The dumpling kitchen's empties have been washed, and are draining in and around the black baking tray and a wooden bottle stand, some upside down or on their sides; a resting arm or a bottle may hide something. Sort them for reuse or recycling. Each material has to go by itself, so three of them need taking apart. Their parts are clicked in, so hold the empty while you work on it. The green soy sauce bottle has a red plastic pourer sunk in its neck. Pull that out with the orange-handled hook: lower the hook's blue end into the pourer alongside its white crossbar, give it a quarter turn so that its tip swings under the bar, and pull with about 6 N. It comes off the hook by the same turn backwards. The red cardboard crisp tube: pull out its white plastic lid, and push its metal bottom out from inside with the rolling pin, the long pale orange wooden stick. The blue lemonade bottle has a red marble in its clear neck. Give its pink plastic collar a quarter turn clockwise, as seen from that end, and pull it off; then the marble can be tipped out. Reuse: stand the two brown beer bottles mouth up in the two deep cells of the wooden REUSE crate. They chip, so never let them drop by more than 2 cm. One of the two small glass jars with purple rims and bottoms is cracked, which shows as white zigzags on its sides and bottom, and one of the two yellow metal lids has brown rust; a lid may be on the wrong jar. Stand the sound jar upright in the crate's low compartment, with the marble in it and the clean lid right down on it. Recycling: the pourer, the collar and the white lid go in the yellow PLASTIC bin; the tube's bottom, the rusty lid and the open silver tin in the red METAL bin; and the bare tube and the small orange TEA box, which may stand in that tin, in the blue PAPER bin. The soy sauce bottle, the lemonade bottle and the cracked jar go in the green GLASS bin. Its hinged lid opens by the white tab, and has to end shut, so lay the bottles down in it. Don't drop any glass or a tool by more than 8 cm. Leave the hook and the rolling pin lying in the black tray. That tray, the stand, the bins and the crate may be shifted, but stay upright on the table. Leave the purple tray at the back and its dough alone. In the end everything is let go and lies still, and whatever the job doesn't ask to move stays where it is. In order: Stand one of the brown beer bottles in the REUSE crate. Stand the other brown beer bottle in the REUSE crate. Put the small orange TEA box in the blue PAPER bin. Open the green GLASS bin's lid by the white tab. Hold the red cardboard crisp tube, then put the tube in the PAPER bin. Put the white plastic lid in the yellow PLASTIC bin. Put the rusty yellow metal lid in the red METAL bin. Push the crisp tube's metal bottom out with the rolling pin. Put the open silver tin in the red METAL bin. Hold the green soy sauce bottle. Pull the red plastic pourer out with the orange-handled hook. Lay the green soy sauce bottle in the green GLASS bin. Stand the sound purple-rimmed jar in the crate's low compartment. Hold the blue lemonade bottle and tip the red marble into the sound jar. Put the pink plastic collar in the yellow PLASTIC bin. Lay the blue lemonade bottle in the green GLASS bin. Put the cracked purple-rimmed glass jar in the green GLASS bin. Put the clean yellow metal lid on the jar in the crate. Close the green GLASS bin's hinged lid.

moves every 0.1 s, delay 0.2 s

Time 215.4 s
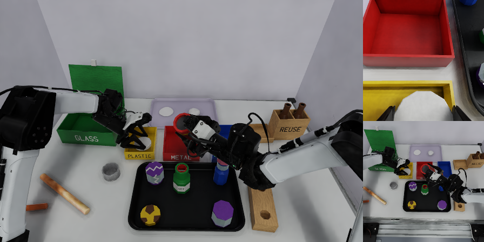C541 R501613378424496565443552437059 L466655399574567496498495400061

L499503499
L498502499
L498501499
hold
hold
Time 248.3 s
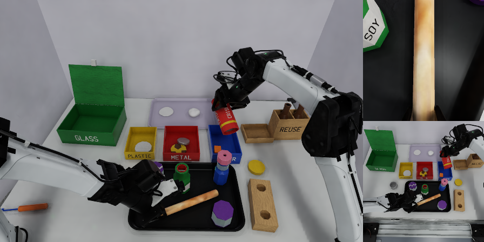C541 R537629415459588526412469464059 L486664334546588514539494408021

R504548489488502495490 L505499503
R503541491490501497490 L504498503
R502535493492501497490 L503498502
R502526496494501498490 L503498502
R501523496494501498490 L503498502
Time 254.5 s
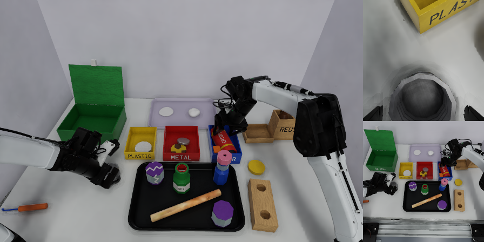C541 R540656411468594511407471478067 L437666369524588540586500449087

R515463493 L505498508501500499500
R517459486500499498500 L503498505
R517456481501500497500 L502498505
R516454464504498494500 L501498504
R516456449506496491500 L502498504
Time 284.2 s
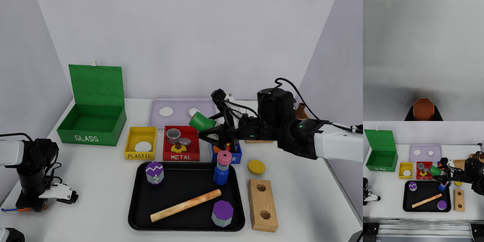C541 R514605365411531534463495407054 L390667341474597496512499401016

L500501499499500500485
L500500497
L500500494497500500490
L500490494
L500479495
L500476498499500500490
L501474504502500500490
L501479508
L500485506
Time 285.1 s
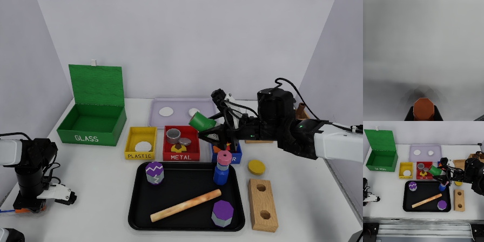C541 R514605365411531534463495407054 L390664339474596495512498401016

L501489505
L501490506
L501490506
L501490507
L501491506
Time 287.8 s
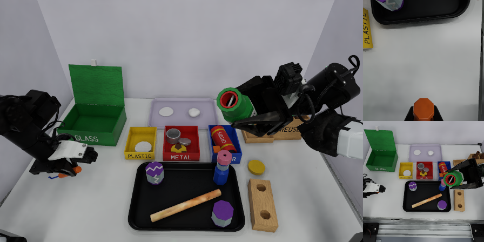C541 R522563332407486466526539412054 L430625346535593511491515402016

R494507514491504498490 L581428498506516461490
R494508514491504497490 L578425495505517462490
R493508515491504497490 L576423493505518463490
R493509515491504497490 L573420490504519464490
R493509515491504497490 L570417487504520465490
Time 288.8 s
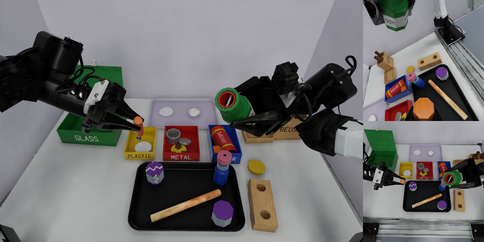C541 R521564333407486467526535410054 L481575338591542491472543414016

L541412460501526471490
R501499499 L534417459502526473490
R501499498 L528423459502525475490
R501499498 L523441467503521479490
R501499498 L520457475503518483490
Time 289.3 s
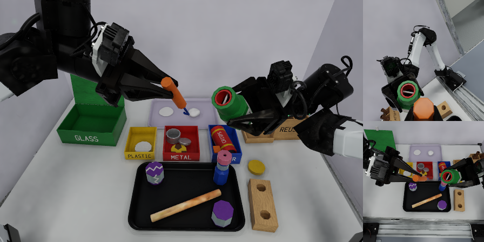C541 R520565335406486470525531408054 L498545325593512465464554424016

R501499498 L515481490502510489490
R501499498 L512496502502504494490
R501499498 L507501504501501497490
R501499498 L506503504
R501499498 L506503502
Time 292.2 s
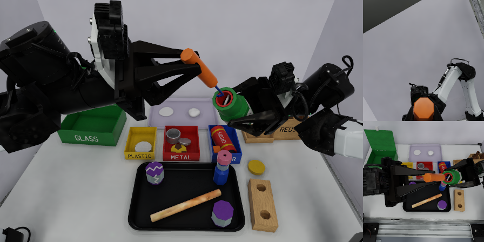C541 R521565334406486469525534409054 L505533319595469502515541410016

R497501497 L474487523474455474490
R497500496500498499490 L475487519474457474490
R497500496 L479492516474460476490
R497500495 L485495512478466481490
R497500496 L486490508483472483490
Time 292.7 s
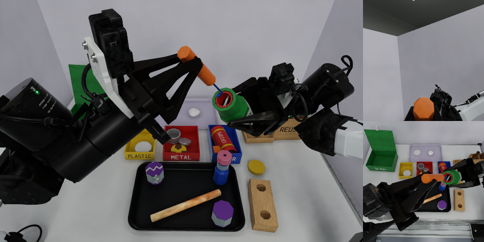C541 R520565334406486469525535410054 L504533318574456550559507420016

R499499498501499499490 L489486504489482486490
R500497499 L495489500494490491490
R501497499 L495489500497495494490
R501498500 L495488501499497496490
L495488500500498498490
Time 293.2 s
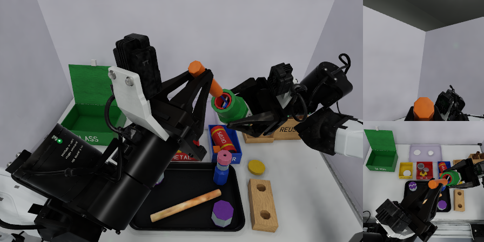C541 R520565333406488467527535410054 L506537317554458573576488436016

L496488500
L496488500
L496488500
L497490499
L499494499
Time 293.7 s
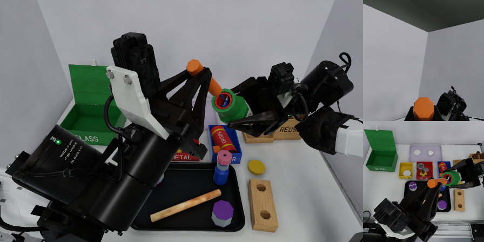C541 R520564333406488467527535410054 L506536318552457574577485438016

L500498499
hold
hold
hold
hold
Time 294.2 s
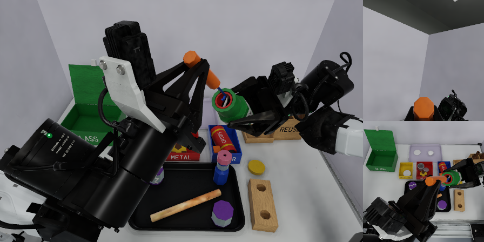C541 R520564333406488467527535410054 L505533317551457574577485438016

L506508501501502503490
L511515501503504505490
L507509501502503503490
L503502499501502501490
L504507502501502500490
L508513504502503501490
L509516506502503501490
L511519507502503501490
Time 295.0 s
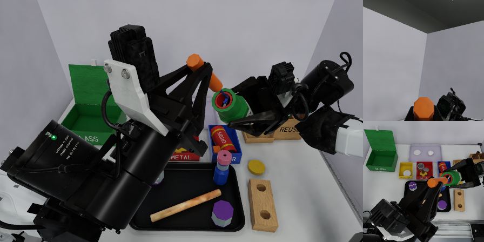C541 R520564333406488467527535410054 L506534317553457573577487437016

L512519507
L511518506
L508513506500501500490
L505508505500500499490
L503506504
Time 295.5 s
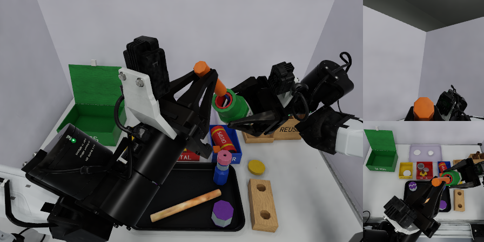C541 R520564333406488467527535411054 L508538319554457573576488437016

L501504504
L500503503
L500503503
L500503503
L500503503
L500503503
L501503502
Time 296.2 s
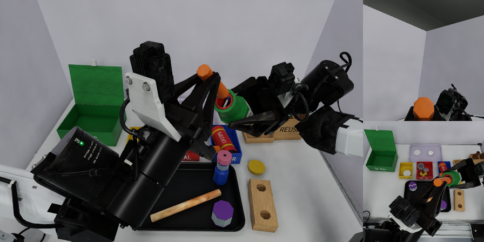C541 R520564333407488466528535411054 L509539319553457573577488437016

L501504501
L502504499
L502503499
hold
hold
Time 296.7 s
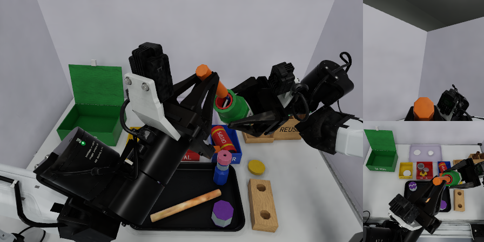C541 R520564333407488466528535411054 L509539320553456573576487437016

hold
L507502492506511507490
L514504485513522514490
L514507480518532520490
L512507475520538522490
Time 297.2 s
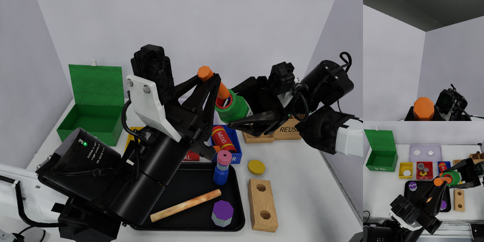C541 R520564333406488467527535411054 L510540320556456570575490434016

L509511472521542524490
L506514470522544525490
L501509469525546525490
L495504467527546524490
L495508471526546525490
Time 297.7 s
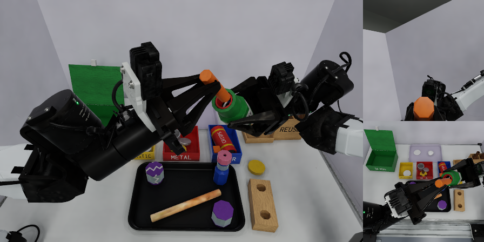C541 R520564333406488467527535410054 L510541320586460533544524413016

L495512474526545526490
L493514478524543525490
L492516482522541524490
L490516485519537523490
L488514487516533522490
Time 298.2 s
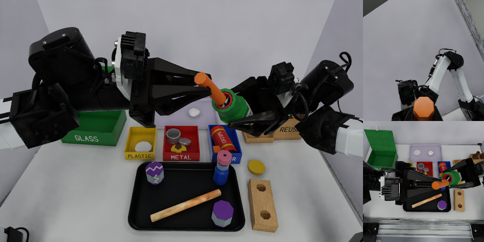C541 R520564333406488467527535410054 L509541319597484480492555417016

L489506490514526517490
L491499493513521512490
L496497498508511506490
L501498502504503502490
L500503501
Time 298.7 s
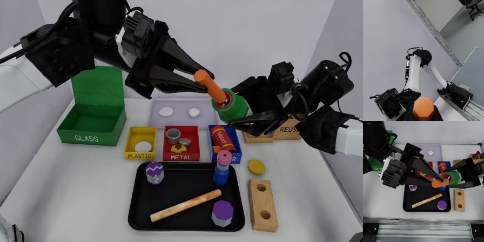C541 R520564333406488467527535410054 L509540319585508448456566439016

hold
L497495499502499499490
L494491497503499499490
L494490496503499499490
L493489495503498499490
L493489494503498499490
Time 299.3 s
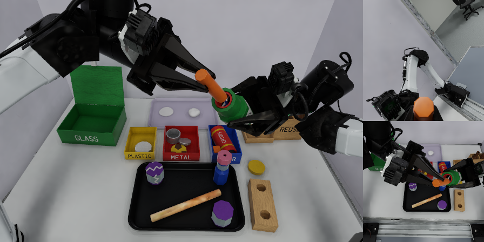C541 R520564333406488467527535410054 L509540319583511446453565441016

L494489494
L492486492502498499490
L491484490502499498490
L491484489
L489482487
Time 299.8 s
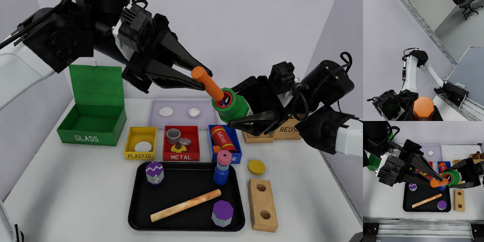C541 R520564333406487467527536411054 L508539319583512446452565441016

L487479486502499498490
L485476485503499498490
L483472483503500497490
L482472482503500497490
L483475482503500497490
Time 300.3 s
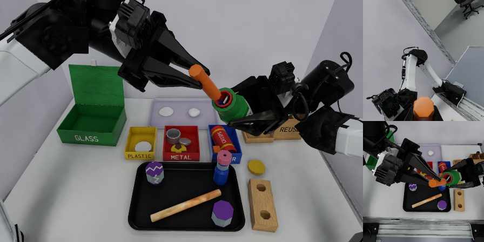C541 R520564333406487467526536411054 L507538318584513447452563439016

L486480484502500498490
L491486489
L496490495
L499494498
L500498498
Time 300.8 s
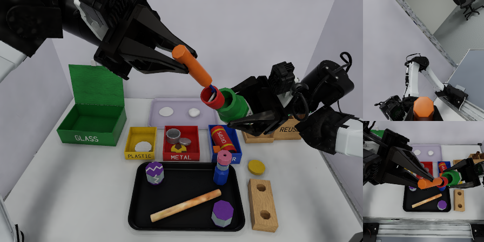C541 R520564333406487467527536411054 L502530314584511447454566441016

L498498496
L496496494
L496495494
L496495494
L496495495
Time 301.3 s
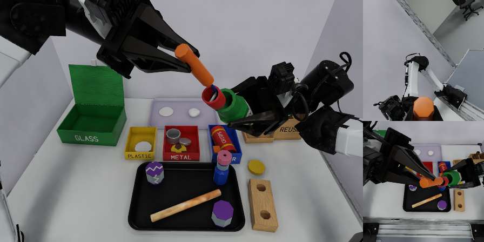C541 R520564333406488467527536411054 L503530315584512447453565440016

L497494496
L497494497
L498495498
hold
L501502501
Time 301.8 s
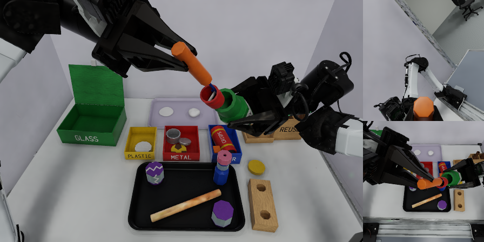C541 R520564333406488467527536411054 L502529314584511446453566441016

L501502501
hold
hold
hold
hold
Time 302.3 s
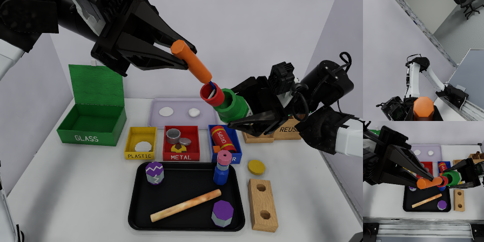C541 R520564333406488467527536411054 L502529314584512447454566441016

hold
L499497499
L499497499
L499498500
L500498500
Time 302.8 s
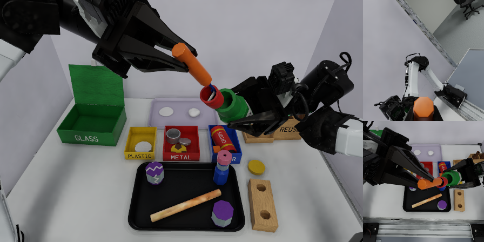C541 R520564333406488467527536411054 L502529314584512447453566441016

L492500495499501501490
L485502491498503503490
L475516497495503507490
L468529504492503511490
L472549526488500513490
L479557545488496512490
L490565562487494510490
L498565572488492507490
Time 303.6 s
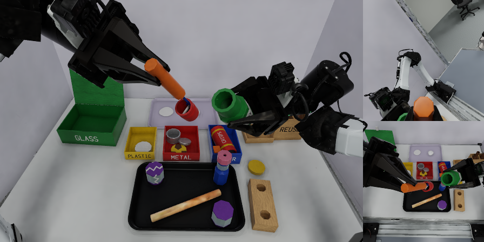C541 R520564333406488467527536411054 L493537316584516448449558436016

L497563575489491505490
L496559575489491503490
L493558576489490502490
L490559576488490502490
L486559575488489502490
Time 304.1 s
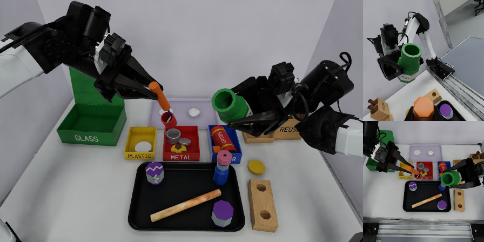C541 R520564333406488467527536411054 L489561343590520460456542421016

L483558575487489502490
L479559574486488502490
L476559573486488502490
L473558573485487502490
L471556573486486503490
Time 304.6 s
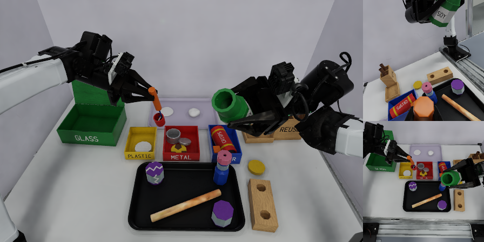C541 R520564333406488467527536411054 L482584373595521476471530409016

L469557571485485503490
L467557570485485503490
L467552568487485503490
L467548566488485503490
L474546549490489502490
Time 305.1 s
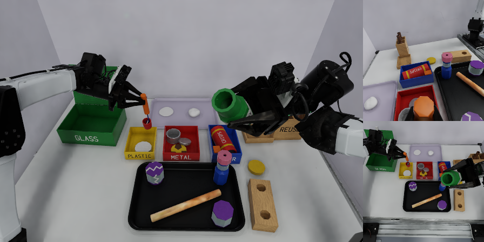C541 R520564333406488467527536411054 L470607399597523492488513402016

L481546533491492501490
L491535516493496500490
L497525506494499499490
L498518501494500499490
L498516500493500499490
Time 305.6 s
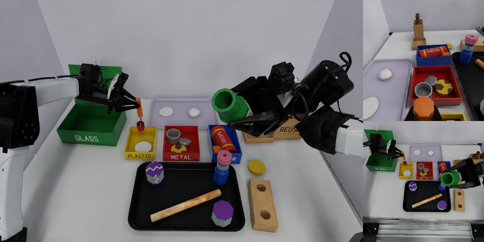C541 R520564333406488467527536411054 L463622414596526502500506400016

L498516499493500499490
L498517499492500499490
L498517499492500499490
L498516499492500500490
L498515498493500500490
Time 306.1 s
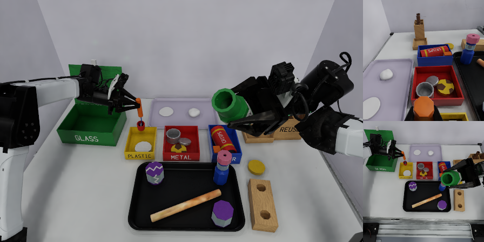C541 R520564333406488467527536411054 L463622414597526502500507400016

L498510498495501499490
L498503497497501499490
L498498498
L498496498
L498496499
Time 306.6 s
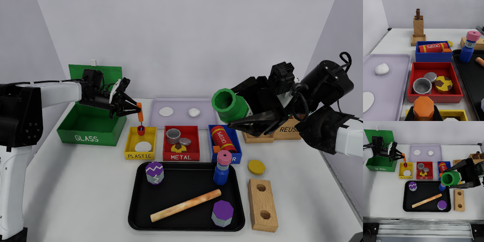C541 R520564333406488467527536411054 L463627414596527501500501400016

L499496500
L500496500
L500496501
L500497501
L500497501
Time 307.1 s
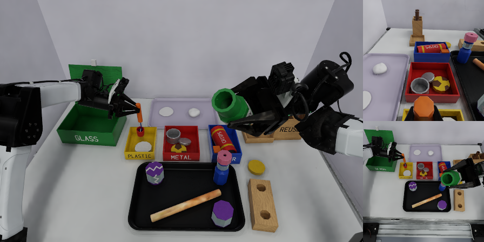C541 R520564333406488467527536411054 L462627413597526500500499400016

L501497502
L500497502
L501497502
L500497502
hold
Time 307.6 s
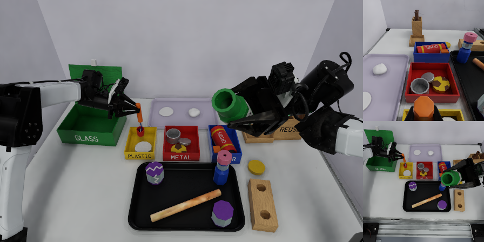C541 R520564333406488467527536411054 L462627413597526500500500400016

hold
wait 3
L500510499
L500520498
L501530498
L501540497
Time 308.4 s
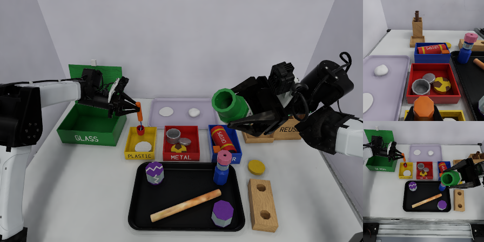C541 R520564333406488467527536411054 L462626414597525500500501400016

L501544496497500501490
L501541495497500501490
L502531496497499501490
L503523496
L506510502500498500490
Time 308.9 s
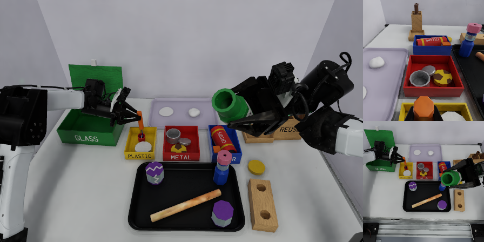C541 R520564333406488467527536411054 L462637413597526499499499400016

L509503506501496500490
L510499510502491500490
L510498513503485500490
L506494515503476500490
L505483518505469500490
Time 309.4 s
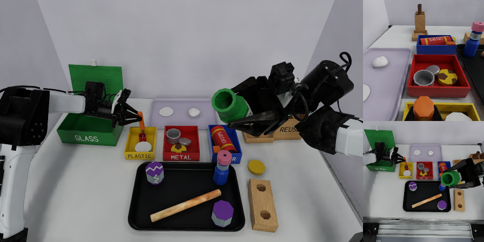C541 R520564333406488467527536411054 L463639415597524503503500400016

L500483520504456499490
L495482523503446497490
L488486521502438497490
L482490520500432496490
L477494516499429497490
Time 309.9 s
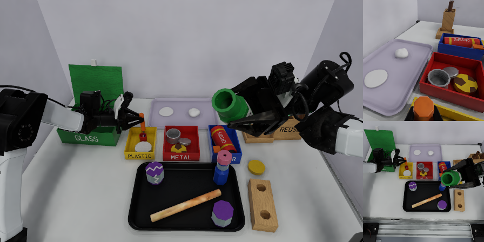C541 R520564333406488467527536411054 L463640416589526537538500408016

L472499511499426498490
L470505506498425500490
L469510502497424502490
L469512495497425504490
L470514489496425505490
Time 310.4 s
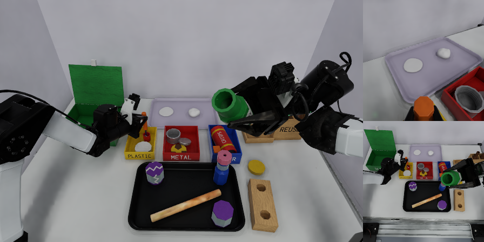C541 R520564333406488467527536411054 L465640417548529583587500450016

L473514487497429507490
L475514483498433508490
L476511483499442509490
L476508483500451509490
L481504487501465508490
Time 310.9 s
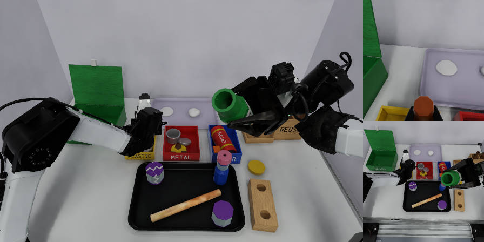C541 R520564333406488467527536411054 L468640417485532594599501515016

L488500491501476506490
L491495492501486506490
L495488494502491506490
L493475494503494506490
L494462495505495505490
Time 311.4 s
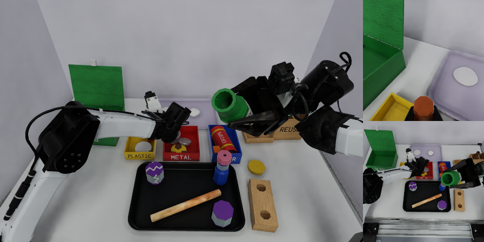C541 R520564333406488467527536411054 L470640418458535584590502544016

L496454497506497503490
L500447499507499502490
L503449502509504499490
L505451505511509497490
L509453504513519496490
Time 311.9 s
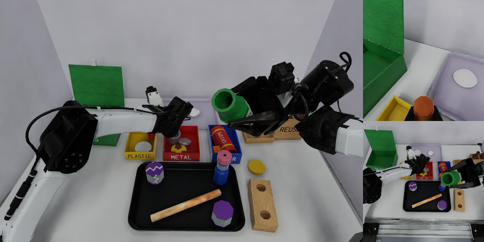C541 R520564333406488467527536411054 L470636418457536583590505544016

L510456503514527496490
L510461500514537497490
L512460498515544497490
L508463494513544496490
L505464493512543496490
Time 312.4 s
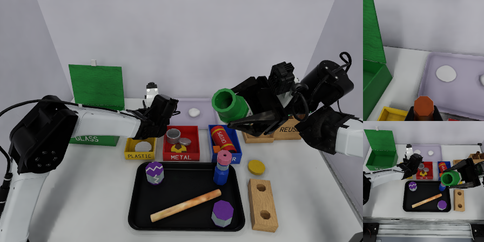C541 R520564333406488467527536411054 L473632418486536592599504514016

L501467494511534496490
L497472495509526496490
L494473500509514495490
L491474504509504494490
L492474504509499495490
